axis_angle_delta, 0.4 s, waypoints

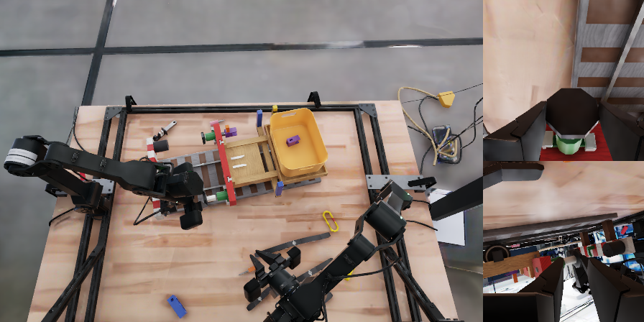R -168 -38 83, 69 61 -39, -57 79 22, 17. L -6 113 100, 11 -49 -86, 98 22 0, 38. Camera -315 -10 1017, 43 1 -90, -1 -100 -1

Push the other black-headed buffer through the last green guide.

right position: 0.1 0.0 0.0; rotation: -0.64 -0.06 0.76 0.3; gripper: 1.8
left position: 0.2 -1.1 0.0; rotation: -0.19 0.65 -0.74 0.1; gripper: 0.0
